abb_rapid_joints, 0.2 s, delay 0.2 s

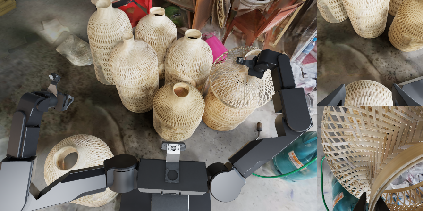R joints -122 47 109 -55 -95 64 89, 536 -396 907, 32 -11 -94, 88 -32 34, 9. L joints 43 -117 -16 100 122 -14 -74, 273 475 979, 63 -16 -76, -27 -96 -1, 49. Camera -149 46 1683, 51 3 -86, 7 -100 0
T_ROB_R: MoveAbsJ [-122.3,47.1,108.6,-54.5,-94.8,63.9,89.2], vmax, fine, tool0;
T_ROB_R: g_MoveTo 8.7;
T_ROB_L: MoveAbsJ [43.0,-117.3,-16.0,100.3,122.3,-13.7,-74.1], vmax, fine, tool0;
T_ROB_L: g_MoveTo 49.1;

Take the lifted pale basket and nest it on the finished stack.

T_ROB_R: MoveAbsJ [-133.1,48.0,119.4,-68.7,-104.1,58.9,89.5], vmax, fine, tool0;
T_ROB_R: g_MoveTo 0.0;
T_ROB_L: MoveAbsJ [20.0,-117.5,3.2,93.5,126.4,-17.4,-72.0], vmax, fine, tool0;
T_ROB_L: g_MoveTo 49.8;
